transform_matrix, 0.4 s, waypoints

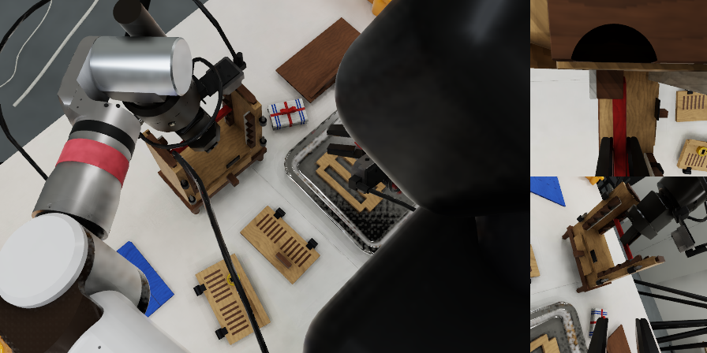R 246 -132 199, 86 40 -32, 46 -36 81, 22. L 423 -11 166, -5 -40 -91, -100 3 4, 10. Camera 106 162 884, 24 -24 -94, -71 -71 0
right matrix: -0.206 0.464 0.862 0.246 0.846 -0.358 0.395 -0.132 0.492 0.810 -0.318 0.199; gripper: 0.022
left matrix: -0.013 -0.999 -0.050 0.423 -0.915 0.032 -0.401 -0.011 0.402 0.040 -0.915 0.166; gripper: 0.010

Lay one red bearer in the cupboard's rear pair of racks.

left matrix: -0.042 -0.998 -0.055 0.427 -0.914 0.060 -0.401 -0.011 0.404 0.033 -0.914 0.167; gripper: 0.000
